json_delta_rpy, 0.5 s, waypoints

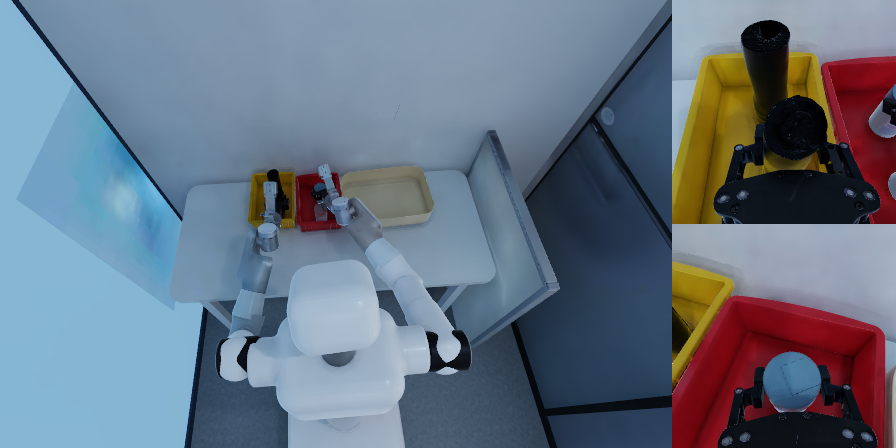R 694 59 79, 78 32 -54, 38 -93 0, 49. L 621 219 128, 91 0 -43, 0 -100 0, 43. Camera -145 1 1220, 51 0 -86, -2 -100 -2

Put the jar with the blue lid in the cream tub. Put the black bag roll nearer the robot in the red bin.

{"right": {"position": {"x": 0.0, "y": 0.0, "z": 35.0}, "rotation": {"roll": 0.4, "pitch": 0.1, "yaw": 0.2}, "grip": 0.55}, "left": {"position": {"x": 0.0, "y": 0.0, "z": 35.0}, "rotation": {"roll": 0.1, "pitch": -0.2, "yaw": 0.0}, "grip": 0.31}}
